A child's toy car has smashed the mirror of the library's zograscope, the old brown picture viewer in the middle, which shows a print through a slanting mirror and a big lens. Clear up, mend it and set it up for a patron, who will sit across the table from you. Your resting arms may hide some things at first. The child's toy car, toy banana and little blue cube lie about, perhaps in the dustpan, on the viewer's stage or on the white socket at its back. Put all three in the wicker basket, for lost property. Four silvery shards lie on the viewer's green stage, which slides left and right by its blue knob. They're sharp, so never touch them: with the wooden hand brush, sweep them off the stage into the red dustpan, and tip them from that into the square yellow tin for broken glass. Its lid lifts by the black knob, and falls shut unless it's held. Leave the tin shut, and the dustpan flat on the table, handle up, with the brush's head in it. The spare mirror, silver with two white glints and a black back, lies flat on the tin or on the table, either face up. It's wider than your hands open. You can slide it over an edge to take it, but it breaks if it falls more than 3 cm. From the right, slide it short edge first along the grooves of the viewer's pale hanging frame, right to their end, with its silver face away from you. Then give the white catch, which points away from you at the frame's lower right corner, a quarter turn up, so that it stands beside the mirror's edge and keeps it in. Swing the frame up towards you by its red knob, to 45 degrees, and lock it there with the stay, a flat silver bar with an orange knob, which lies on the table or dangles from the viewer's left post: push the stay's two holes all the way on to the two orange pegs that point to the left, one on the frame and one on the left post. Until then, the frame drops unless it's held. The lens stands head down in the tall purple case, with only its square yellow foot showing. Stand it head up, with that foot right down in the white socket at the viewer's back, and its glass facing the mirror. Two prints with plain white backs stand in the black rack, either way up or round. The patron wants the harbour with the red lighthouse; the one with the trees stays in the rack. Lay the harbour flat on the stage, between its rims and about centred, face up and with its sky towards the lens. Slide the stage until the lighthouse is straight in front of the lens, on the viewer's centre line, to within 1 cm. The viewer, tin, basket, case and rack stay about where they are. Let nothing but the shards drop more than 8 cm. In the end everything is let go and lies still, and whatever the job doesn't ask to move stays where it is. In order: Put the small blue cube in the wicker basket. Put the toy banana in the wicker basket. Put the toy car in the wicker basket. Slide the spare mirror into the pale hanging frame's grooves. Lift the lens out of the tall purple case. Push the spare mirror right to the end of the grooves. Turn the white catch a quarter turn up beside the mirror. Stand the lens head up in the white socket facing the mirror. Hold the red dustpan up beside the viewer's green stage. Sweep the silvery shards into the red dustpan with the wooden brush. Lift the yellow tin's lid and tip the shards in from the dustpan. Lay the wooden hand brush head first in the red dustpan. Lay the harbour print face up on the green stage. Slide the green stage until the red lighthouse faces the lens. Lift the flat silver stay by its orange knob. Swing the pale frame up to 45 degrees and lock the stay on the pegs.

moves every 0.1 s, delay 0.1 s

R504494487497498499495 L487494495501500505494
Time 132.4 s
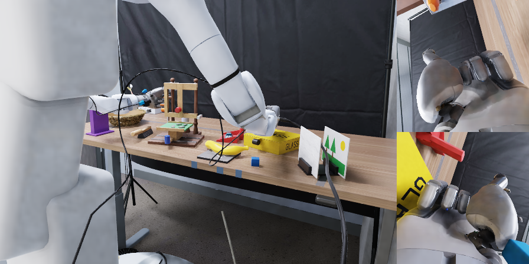C514 R561547565451491587424454453094e522521421 L471536614597475498512540591096e367521507

R507488473495495499495 L475488489502501510493
R511484465494494498500 L466485487504501513500
R509486465493494498496 L466486486504501513496
R508486465493495498495 L467486485503501513500
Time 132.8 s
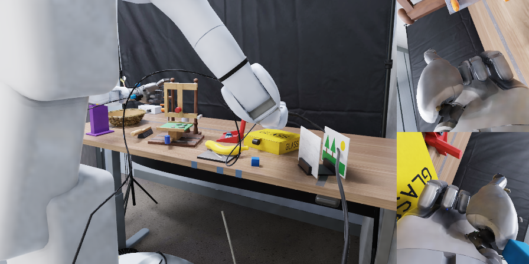C514 R564543555446498584427452452088e527517411 L462531611599488497508539592089e354516505

R509485466493495498500 L467486485503502513500
R508486465493494498500 L467486484503502513496
R509486465493494498500 L467487485503501514500
R509487466493494498500 L468487485503501514500
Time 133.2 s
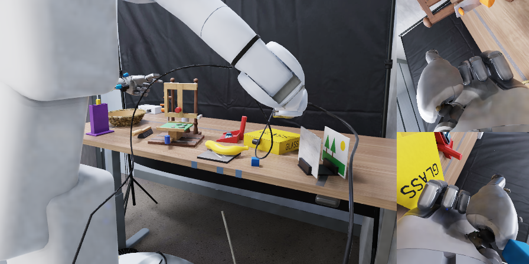C514 R568537542440506579430449451085e534506398 L450525605600505495503536593081e337504503

R509486466493494498491 L468487485503501513496
R509486465493495498491 L467487484503501513500
R510486465493495498500 L467488484503501514500
R509488465493494499496 L467488485503501514496
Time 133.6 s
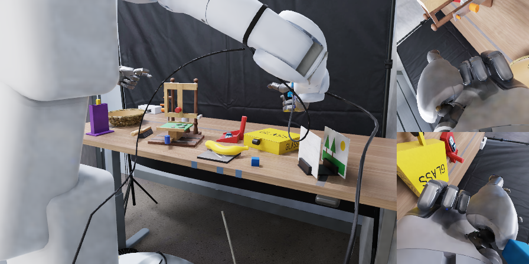C514 R571531529434515573432446450075e538494388 L437519600597523495498532595075e325489499

R510487465493494499495 L468487485502502514500
R511488466493495498500 L467487485502501513500
R511487466493495498496 L467485486503501512496
R511486465493495498495e496489486 L466485486503501512500
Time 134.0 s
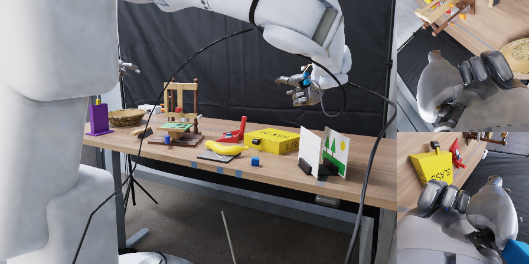C514 R574525516428522565436443449069e540484382 L425514594591541493494528596069e318479490

R512486465493496498500e495493488 L467484488503500513500
R513483466494496499500 L467483488503500513500
R513483466494495499500 L468482487504501512500
R513485467493495498500 L467483487504500512500
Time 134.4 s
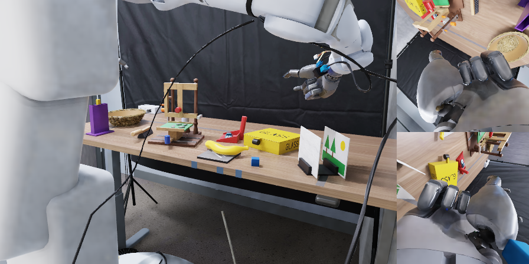C514 R577520503423529557439439449065e539479378 L413508589582556494491523597065e314475481

R512484467493496498491 L467484487503500512491
R511484468494495498491e499494496 L468484487503501513491
R511485470495496498500e500496499 L470484489503501512500
R509489481497498499500 L480489493502500507500
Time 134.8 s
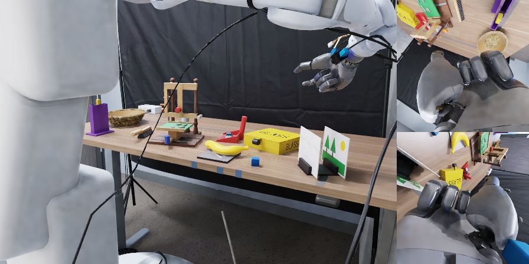C514 R581514490420536547442436451055e539475376 L401503584571570495489518598055e311471472

R507490485497498499495 L484492494502500506496
R506493484496498499495 L485494493501500507500
R506492485497498499500 L485492494501500506500
R505494487 L488493495501500505500
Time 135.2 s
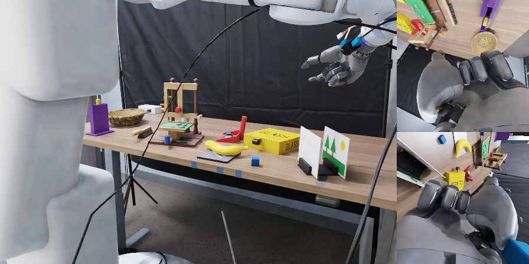C514 R583511483419539543442434452051e539474376 L394499581565576496488515598051e311468468

R504496490498498500500 L490495496501500504500
R503496492 L492496497501500503500
R503496493498499499500 L493497497501500503500
R502497493 L494497497
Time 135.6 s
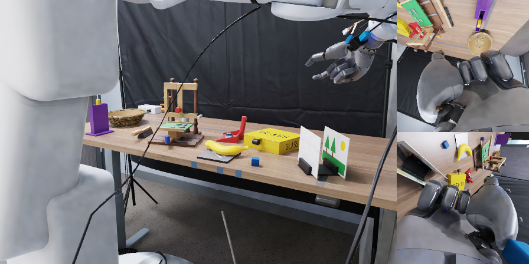C514 R585509479418540540443433452051e540472376 L390497580561579498487513598051e310467466

R502497493498499500500 L494497497501501503500
R502497493 L493497497501501503500
R502498496 L496498498
hold
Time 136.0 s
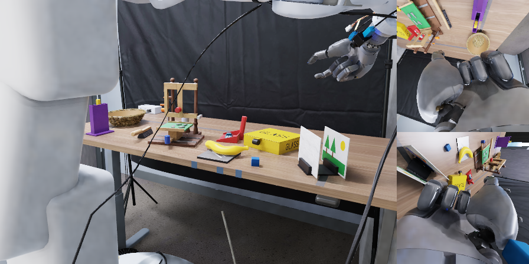C514 R585508477418541539444432452051e540472376 L388496579558581498488511599051e310466464

hold
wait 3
L512506493502503498500
L523512485505507497500
L530517480505509495500
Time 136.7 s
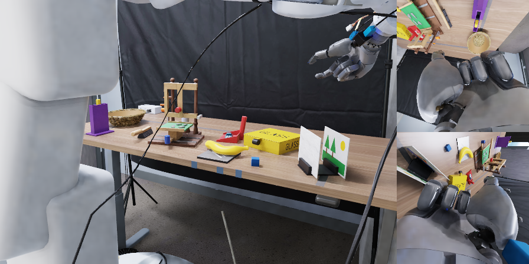C514 R585508477418541539444432453051e540471376 L391497577559581499491508599051e310467463

L521513486503506496500
L520514486503506497500
L525514485505508497500
L530518480505510496500
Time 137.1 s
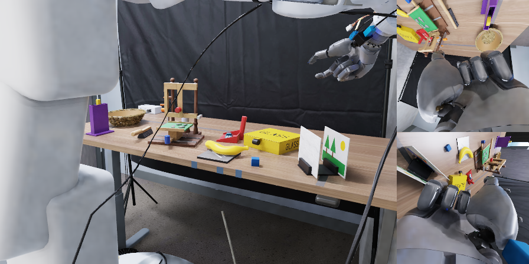C514 R585508477418541539444432453051e540471376 L400502571562579498501501600051e311470459

L521514486503507497500
L520514486502507498500
L524515485505508498500
L529518481505510497500
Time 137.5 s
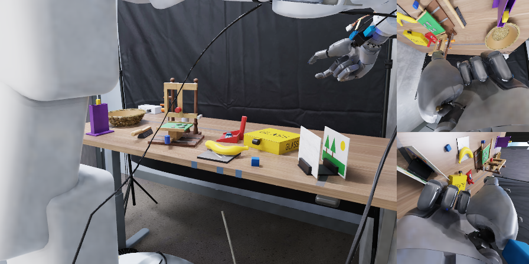C514 R585508477418541539444432453051e540471376 L409507565563577496513494599051e312472458

L520514486503507498500
L520514487503506499500
L525514485505508499500
L531517480505510498500
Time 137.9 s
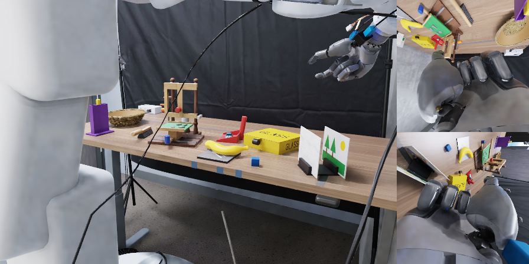C514 R585508477418541539444432453051e540471376 L418513560564577495523487596051e312474460

L521512487504507498500
L521513487504507499500
L524514486505508500500
L530516480505510499500
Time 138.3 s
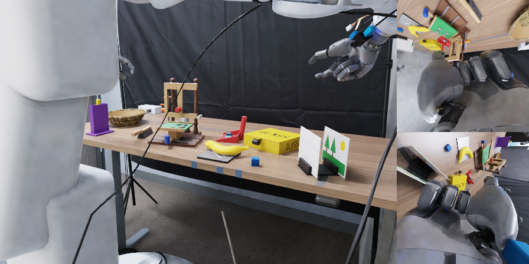C514 R585508477418541539444432453051e540471376 L429519553564577493535479591051e313477465

L521511487504507499500
L521512487504506500500
L526513485505508500500
L531515480505510500500
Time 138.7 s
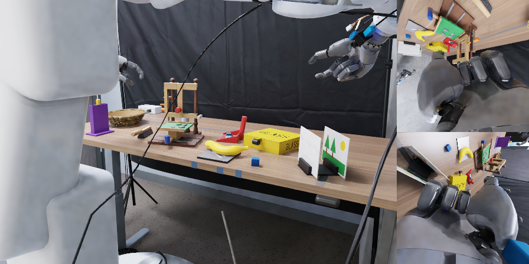C514 R585508477418541539444432453051e540471376 L436523548563577492543473586051e313478470

L521511487504506500500
L521510487504506501500
L526512485506507501500
L532513480506509501500
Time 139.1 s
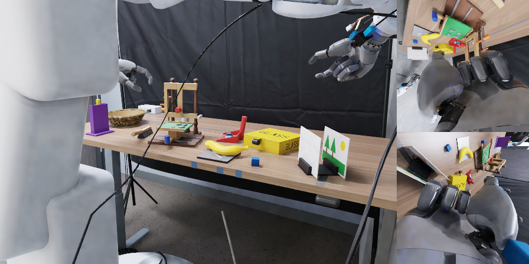C514 R585508477418541539444432453051e540471376 L446528542561578492552468579051e315480478

L522510485504507500500
L522509486504507501500
L526512485505507502500
L531512481506509502500
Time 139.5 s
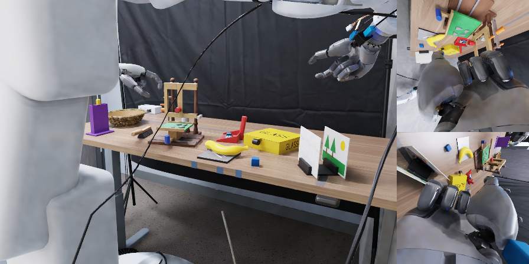C514 R585508477418541539444432453051e540471376 L457533536559581492561463570051e318482488

L523507486504507500500
L523507487505506501500e512521510
L527510486506506502500e515531507
L533508482505507501500
